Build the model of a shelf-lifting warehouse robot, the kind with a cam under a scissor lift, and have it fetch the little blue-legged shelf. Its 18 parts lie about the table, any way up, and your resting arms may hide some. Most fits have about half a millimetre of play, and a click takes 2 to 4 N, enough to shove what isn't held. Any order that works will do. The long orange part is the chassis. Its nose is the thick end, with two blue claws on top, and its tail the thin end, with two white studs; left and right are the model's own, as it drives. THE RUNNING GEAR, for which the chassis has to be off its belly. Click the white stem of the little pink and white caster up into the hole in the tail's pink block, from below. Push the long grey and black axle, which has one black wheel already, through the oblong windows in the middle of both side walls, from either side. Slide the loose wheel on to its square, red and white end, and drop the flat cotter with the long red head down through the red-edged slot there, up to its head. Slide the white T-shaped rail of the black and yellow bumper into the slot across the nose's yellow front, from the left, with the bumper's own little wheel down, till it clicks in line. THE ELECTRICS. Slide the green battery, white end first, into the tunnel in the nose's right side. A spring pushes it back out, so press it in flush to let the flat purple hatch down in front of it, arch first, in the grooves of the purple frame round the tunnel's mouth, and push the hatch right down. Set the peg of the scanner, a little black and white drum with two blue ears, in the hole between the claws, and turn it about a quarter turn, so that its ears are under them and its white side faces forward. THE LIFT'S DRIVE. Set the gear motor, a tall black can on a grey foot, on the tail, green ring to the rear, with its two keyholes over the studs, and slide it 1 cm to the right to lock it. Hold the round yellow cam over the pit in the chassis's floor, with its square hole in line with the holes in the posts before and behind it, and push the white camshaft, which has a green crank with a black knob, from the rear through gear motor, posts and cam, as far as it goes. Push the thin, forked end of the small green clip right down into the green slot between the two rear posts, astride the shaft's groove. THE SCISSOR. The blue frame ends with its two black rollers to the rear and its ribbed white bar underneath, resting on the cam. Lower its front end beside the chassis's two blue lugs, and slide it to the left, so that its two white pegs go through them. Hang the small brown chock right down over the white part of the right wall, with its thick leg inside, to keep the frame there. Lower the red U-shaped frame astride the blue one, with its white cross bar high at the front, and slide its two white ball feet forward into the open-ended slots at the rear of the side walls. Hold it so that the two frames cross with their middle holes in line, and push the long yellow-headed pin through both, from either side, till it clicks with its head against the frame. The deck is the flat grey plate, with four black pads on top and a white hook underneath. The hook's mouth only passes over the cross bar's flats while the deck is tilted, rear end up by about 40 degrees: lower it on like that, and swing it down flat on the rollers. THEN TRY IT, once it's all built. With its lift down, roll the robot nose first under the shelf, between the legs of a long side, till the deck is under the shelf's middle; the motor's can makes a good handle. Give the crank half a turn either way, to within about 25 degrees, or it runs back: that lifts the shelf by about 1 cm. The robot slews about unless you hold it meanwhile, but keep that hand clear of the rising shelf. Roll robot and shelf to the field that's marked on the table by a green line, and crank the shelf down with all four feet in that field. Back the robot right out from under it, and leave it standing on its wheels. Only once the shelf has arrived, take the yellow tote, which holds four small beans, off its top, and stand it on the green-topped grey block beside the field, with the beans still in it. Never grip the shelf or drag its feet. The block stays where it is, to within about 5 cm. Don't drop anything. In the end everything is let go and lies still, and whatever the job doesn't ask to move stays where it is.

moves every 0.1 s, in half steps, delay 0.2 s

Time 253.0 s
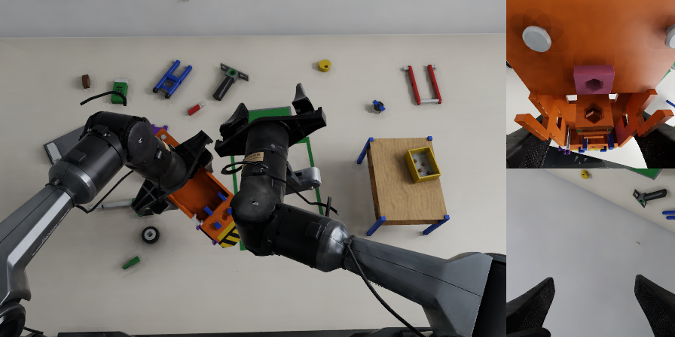C566 R506638343510533594410544494090 L472675320528596508568474569080

L576544457476482478490
L577544456476480478490
L566540461478480479490
L566544458477476481490
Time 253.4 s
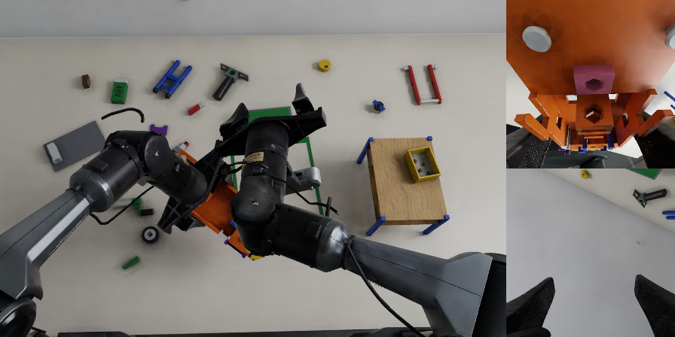C566 R506638343510533594410544494090 L483680314539592502559474577080

L567546457474472481490
L551540463478476486490
L548542461476472490490
L547548458473468490490
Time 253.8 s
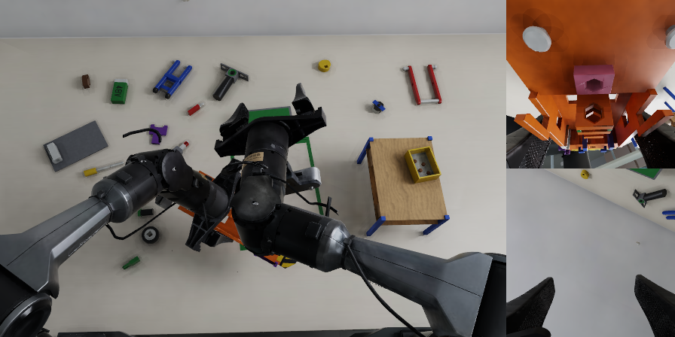C566 R506638343510533594410544494090 L494686309549587498546476586080

L545558455470462491490
L539564451469458493490
L528566454471456498490
L519568458471456501490
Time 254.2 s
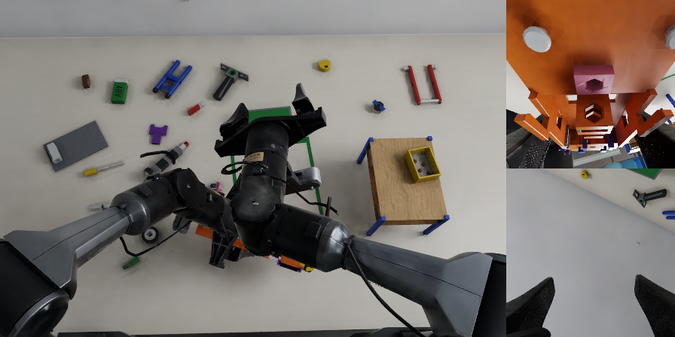C566 R506638343510533594410544494090 L501693304555584498529483594080

L509568463475462503490
L502568466479470503490
L500554474486482503490
L500542481491492504490
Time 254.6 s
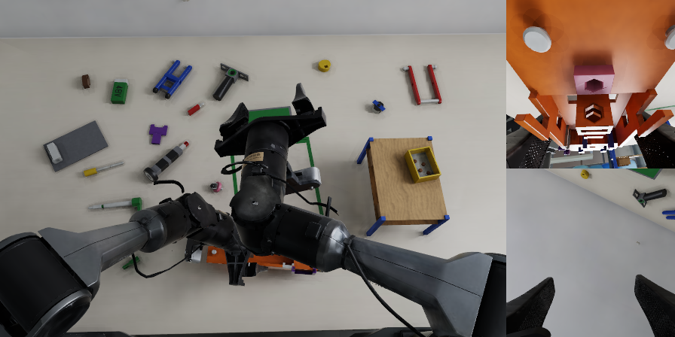C566 R506638343510533594410544494090 L504702300555584502506494600080

L501526484493498500490
L499516483493502500490
L500512481494502501516
L498510480494502501516
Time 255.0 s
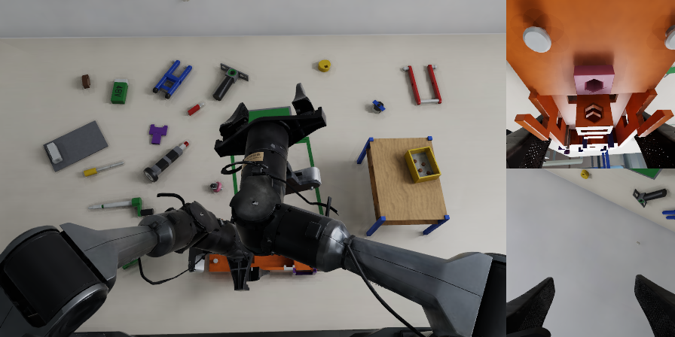C566 R506638343510533594410544494090 L504708299554584503499497600080

L498510480493502500514
L497510482493502500500
L497510482494502501500
L497510482494502501500
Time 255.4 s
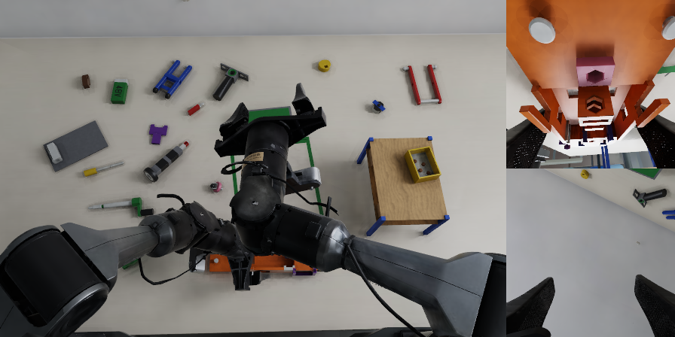C566 R506638343510533594410544494090 L504708299554584503499497600095

L498508487
L495502492
L490498496496500502500
L476476497
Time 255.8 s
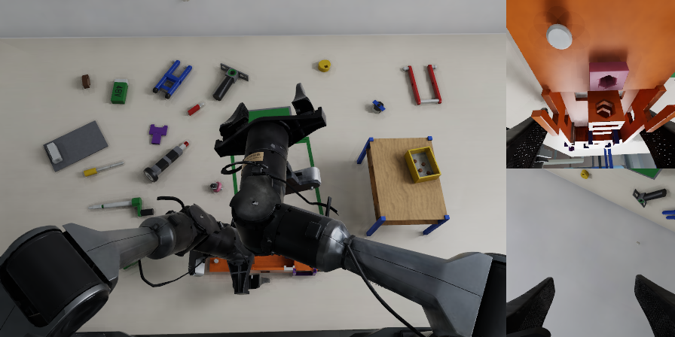C566 R506638343510533594410544494090 L504708297554584501500499600095

L464456497
L465450500
L472456504
L470460510
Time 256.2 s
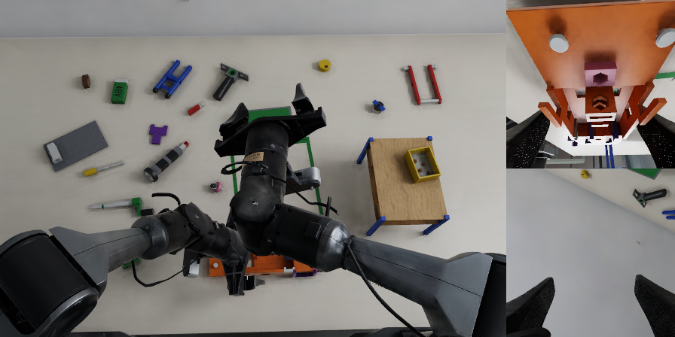C566 R506638343510533594410544494090 L501705296553585499500501600095

L467456515503496499500
L457462539504486500500
L450470558503478502500
L460482553502480501500
